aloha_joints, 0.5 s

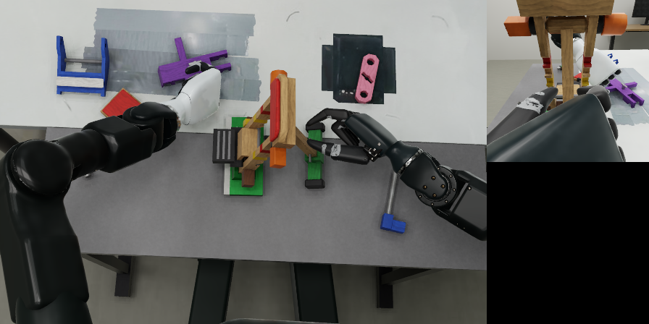R joints -56 -52 76 -2 41 -7 -12, 452 -76 158, 0 99 -12, 100 0 -2, 23, tips -12 73 196, -5 114 195, -15 81 136, -37 91 130, -58 103 126. L joints -81 33 -117 21 52 8 3, 574 137 20, 39 20 -90, 31 -95 -8, 20, tips 18 62 194, 27 136 187, 33 95 136, 54 101 128, 77 112 122. Camera 129 26 1140, 26 1 -96, 3 -100 0
[-1.417, 0.584, -2.045, 0.368, 0.910, 0.147, 0.052, 0.20, 0.018, 0.062, 0.194, 0.027, 0.136, 0.187, 0.033, 0.095, 0.136, 0.054, 0.101, 0.128, 0.077, 0.112, 0.122, -0.977, -0.900, 1.327, -0.030, 0.720, -0.124, -0.205, 0.24, -0.012, 0.073, 0.196, -0.005, 0.114, 0.195, -0.015, 0.081, 0.136, -0.037, 0.091, 0.130, -0.058, 0.103, 0.126]

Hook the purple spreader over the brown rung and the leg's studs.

[-1.399, 0.601, -1.999, 0.248, 1.024, 0.207, -0.102, 0.28, 0.019, 0.063, 0.195, 0.027, 0.136, 0.187, 0.033, 0.095, 0.136, 0.054, 0.101, 0.128, 0.077, 0.112, 0.122, -0.977, -0.900, 1.327, -0.030, 0.720, -0.124, -0.205, 0.32, -0.012, 0.074, 0.196, -0.005, 0.114, 0.194, -0.015, 0.081, 0.136, -0.037, 0.091, 0.130, -0.058, 0.103, 0.126]
